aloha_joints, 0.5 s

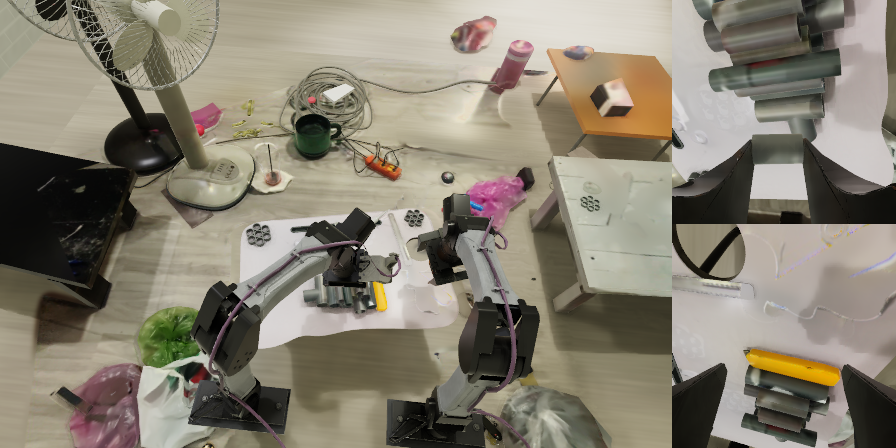R joints 1 100 81 -59 4 72, 358 -201 118, 22 -6 -97, -93 -32 -19, 86. L joints -36 98 83 -60 5 54, 292 34 135, 16 -23 -96, -99 0 -17, 34. Camera -110 21 985, 55 3 -84, 9 -100 2
[-0.633, 1.702, 1.444, -1.042, 0.090, 0.947, 0.39, 0.024, 1.738, 1.420, -1.033, 0.061, 1.262, 0.99]

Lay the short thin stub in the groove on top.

[-0.652, 1.906, 1.686, -1.080, 0.135, 0.692, 0.00, -0.122, 1.683, 1.383, -0.946, 0.004, 0.983, 1.00]
